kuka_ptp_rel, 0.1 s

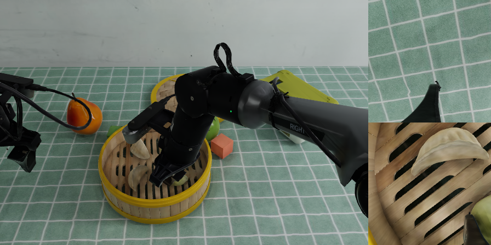R joints 39 129 -107 7 60 -20, 376 40 47, 10 22 -97, 84 -55 -4, 24. L joints -1 98 -77 4 65 11, 360 309 118, 12 7 -99, -22 -97 -10, 69. Camera 11 27 510, 74 -2 -67, -2 -100 1

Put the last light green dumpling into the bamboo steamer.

R: GRIP(38.6)
L: GRIP(70.3)
